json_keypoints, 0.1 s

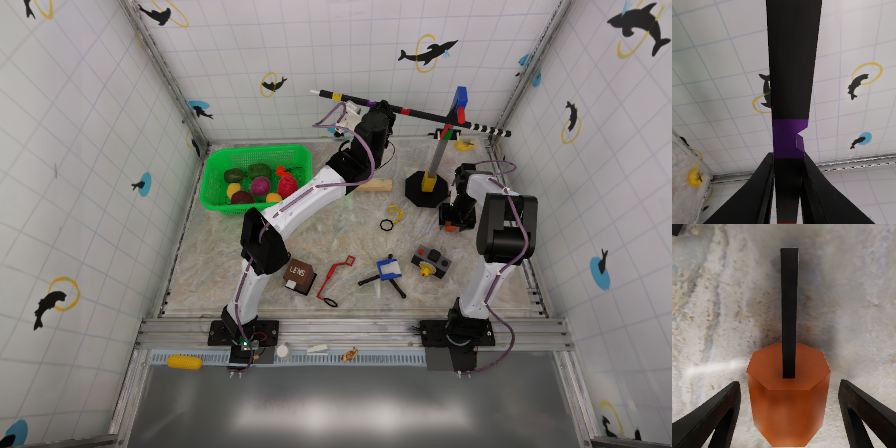R 336 -342 19, -1 0 -100, -15 -99 0, 60. L 490 -96 387, 97 -24 -3, -2 -19 98, 14. Camera -177 1 945, 50 4 -87, 1 -100 -4
{"right": {"points": [338.1, -342.8, 139.0, 342.6, -302.8, 19.1, 330.3, -381.8, 18.9]}, "left": {"points": [373.9, -67.2, 390.3, 490.1, -99.0, 403.8, 490.8, -92.5, 370.6]}}

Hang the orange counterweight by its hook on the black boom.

{"right": {"points": [339.5, -342.8, 139.8, 346.3, -302.6, 20.1, 334.0, -381.4, 19.5]}, "left": {"points": [373.9, -67.2, 390.3, 490.2, -97.6, 397.1, 490.6, -93.8, 377.4]}}
